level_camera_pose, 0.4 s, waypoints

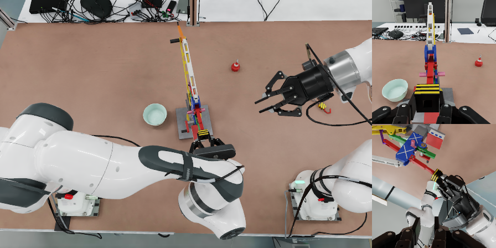R 201 574 288, -80 58 -16, 42 35 -84, 26. L 44 771 265, -16 43 89, 99 3 16, 35. Camera 1060, -2 93 38, 100 3 0
R550643322420558484542535416026 L511693316484543589599503516035

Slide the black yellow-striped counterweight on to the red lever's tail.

L512692314483544588598504517000
